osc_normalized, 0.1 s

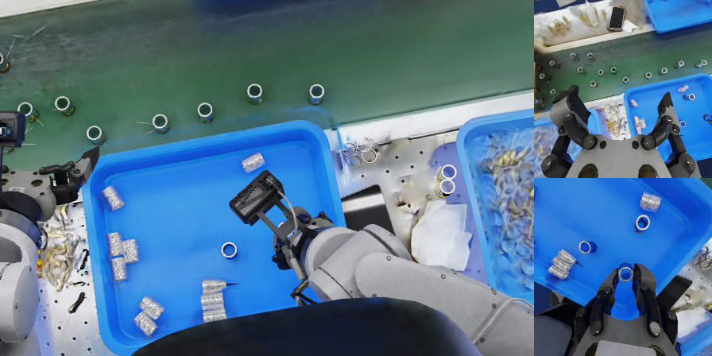R 330 -51 64, 38 27 -89, 59 -81 0, 24. L 452 244 223, 80 -11 -59, -15 -99 -1, 121. Camera 185 -2 1039, 23 -3 -97, -13 -99 0

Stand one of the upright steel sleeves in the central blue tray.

[0.000, 0.003, -0.039, 0.000, 0.000, 0.000, 1.00, 0.000, 0.000, 0.000, 0.000, 0.000, 0.000, -1.00]
